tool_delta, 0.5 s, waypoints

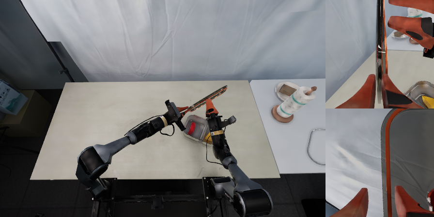R 211 670 423, -19 -32 93, 26 89 37, 32. L 112 725 417, 83 16 53, 49 26 -84, 7. Camera 1020, -1 86 50, 100 1 0

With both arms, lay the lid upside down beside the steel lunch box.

R501501530500501500501 L510500500500503499493
